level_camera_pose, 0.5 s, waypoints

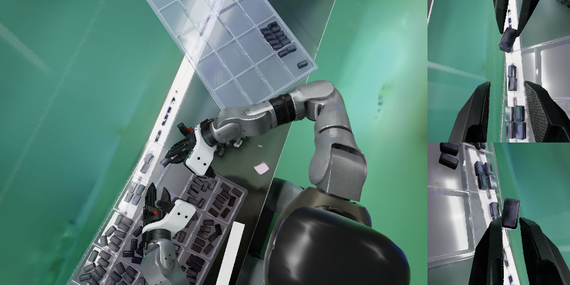R -97 763 130, -79 50 -34, -61 -62 50, 14. L -120 747 58, -12 49 86, 68 67 -29, 29. Camera 881, 0 98 22, 100 0 0
R476691283421550466439438550014 L470687265488549586568567471029

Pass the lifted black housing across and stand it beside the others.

R472689280423550461437432538000 L469686265490549587564570468028
